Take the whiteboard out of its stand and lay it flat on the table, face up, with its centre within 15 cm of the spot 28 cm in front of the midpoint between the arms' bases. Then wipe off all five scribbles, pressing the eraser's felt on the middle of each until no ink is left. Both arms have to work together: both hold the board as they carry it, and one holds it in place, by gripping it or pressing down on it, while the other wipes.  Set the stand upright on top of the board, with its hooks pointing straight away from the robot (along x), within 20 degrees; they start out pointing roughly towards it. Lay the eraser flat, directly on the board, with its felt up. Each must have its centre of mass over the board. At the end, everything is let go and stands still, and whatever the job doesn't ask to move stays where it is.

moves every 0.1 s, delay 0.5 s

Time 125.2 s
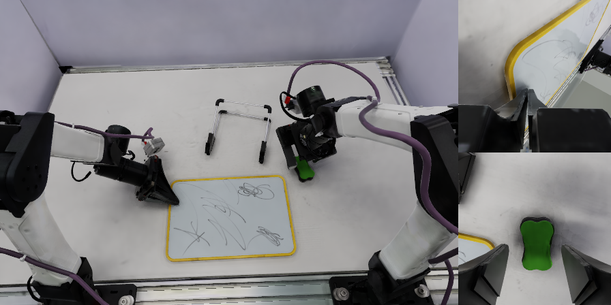C555 R544675371489593536596500529062 L463681344580560498560421508000

R501502499 L503508503
L503508503
L503508503
L503508503
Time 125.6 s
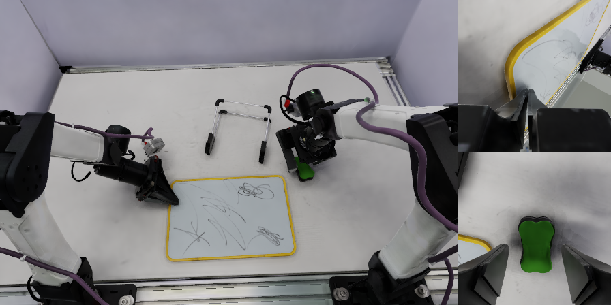C555 R545679369491594533596499530062 L463681344580560498560421508000

L504508503
L503508503
L503508503
R500500500500500500460 L503508503
R500500500500500500460 L503508503
R500500500500500500460 L503508503
R500500500500500500469 L503508503
R500500500500500500469 L503508503
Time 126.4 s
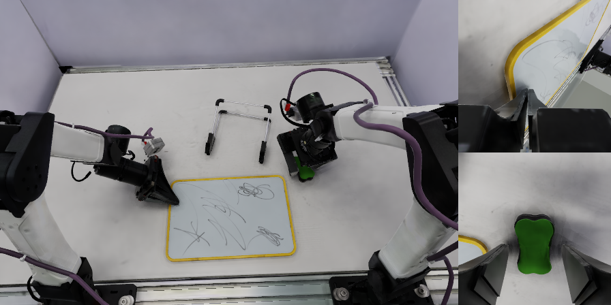C555 R545680368491594532596499530062 L463681344580560498560421508000

R500500500500500500469 L503508503
L504508503
L503508503
L503508503
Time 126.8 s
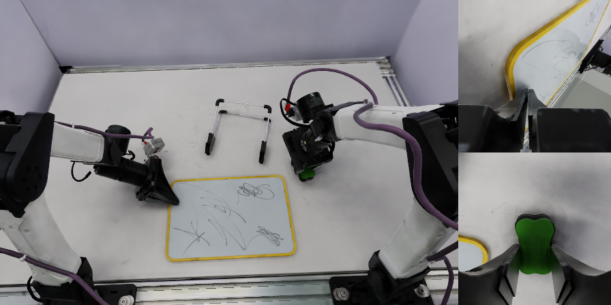C555 R545680368491594532596499530032 L463681344580560498560421508000

L503508503
R498486496500498500490 L503508503
R496472493500495500490 L503508503
R489466482500492500490 L503508503
R481462473501489501490 L504508503
R482469478502490501490 L503508503
R481481471501490501490 L503508503
R483493464499491499490 L503508503
R481498456498490499490 L503508503
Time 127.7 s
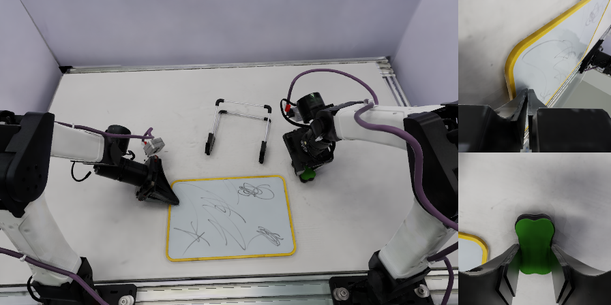C555 R546679367491595531595499530032 L463681344580560498560421508000

R477497454499490499490 L503508503
R477495457500492500490 L503508503
R478496457500493500490 L503508503
R487497470500497499490 L504508503
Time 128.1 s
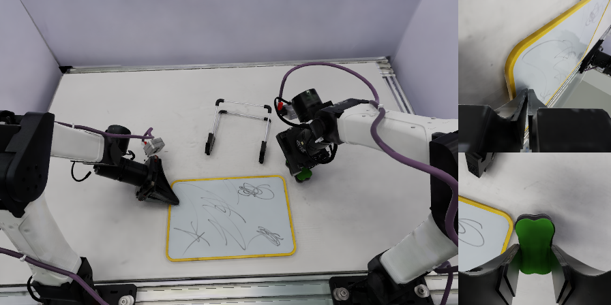C555 R539671360486594532591500541032 L463681344580560498560421508000

R488497470500497499490 L503508503
R487498469501497498490 L503508503
R485498464501496498490 L503508503
R488497470501497499490 L504508503
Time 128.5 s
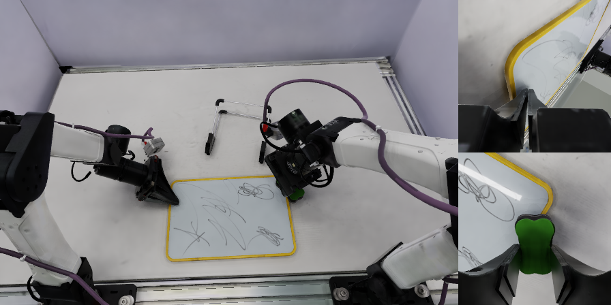C555 R530671345481594528584501554032 L463681344580560498560421508000

R492497476501499499490 L503508503
R495497481501500498490 L503508503
R495498481501499498490 L503508503
R495498482 L503508503
